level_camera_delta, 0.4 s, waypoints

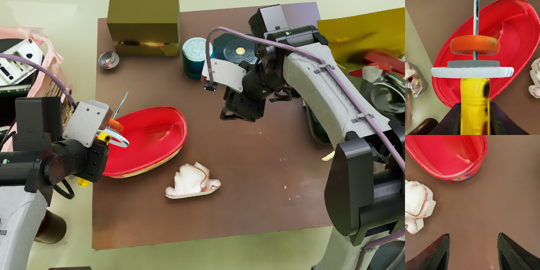R 55 708 376, -49 87 2, 20 9 98, 41. L -194 690 274, 22 85 48, 93 -4 -36, 22. Camera 852, 0 92 40, 100 -1 0

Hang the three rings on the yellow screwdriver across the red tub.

R540481492507504500505 L520502518505493502478
